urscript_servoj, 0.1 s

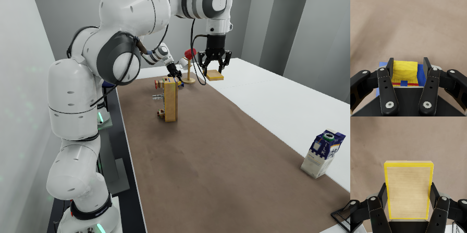R joints -11 12 36 -76 -7 86 -56, 562 -199 368, 0 0 -100, 99 -16 0, 64. L joints 23 25 -10 -106 -45 128 110, 659 494 58, 28 -55 -79, -89 -45 0, 52. Camera 146 -903 647, 28 80 -53, 95 -33 0
servoj([-0.1896, 0.2025, 0.6233, -1.3284, -0.1287, 1.4978, -0.9827]) # right
rq_move(70) # right
servoj([0.4061, 0.4299, -0.1720, -1.8556, -0.7812, 2.2253, 1.9243]) # left
rq_move(104) # left

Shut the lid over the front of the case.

rq_move(186) # right
rq_move(224) # left
